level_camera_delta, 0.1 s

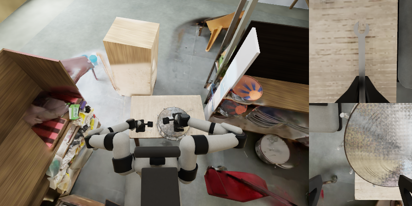R 188 1112 467, -2 100 2, -5 -2 100, 89. L -59 1295 503, 33 94 1, 0 1 -100, 7. Camera 1344, 2 86 51, 100 -2 0

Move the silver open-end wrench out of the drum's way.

R500500500 L496499497499503500493
